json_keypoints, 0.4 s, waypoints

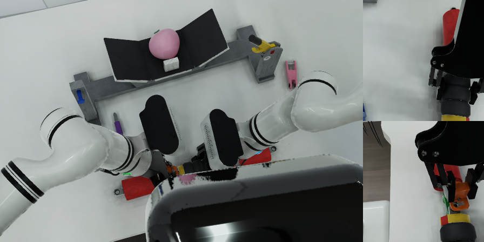R 250 -29 27, 2 50 -87, 100 -4 1, 41. L 254 39 61, 3 -38 -93, -100 -9 1, 17. Camera 16 71 922, 36 -9 -93, -24 -97 0
{"right": {"points": [247.4, -88.5, 131.4, 219.7, -27.6, 27.2, 281.0, -30.1, 27.5]}, "left": {"points": [250.5, 84.2, 172.5, 235.3, 37.3, 61.5, 272.4, 40.5, 61.3]}}

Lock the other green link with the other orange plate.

{"right": {"points": [247.1, -88.2, 131.5, 240.1, -28.3, 27.3, 260.1, -29.1, 27.4]}, "left": {"points": [253.1, 86.2, 170.4, 244.0, 39.4, 59.8, 263.9, 40.5, 59.5]}}
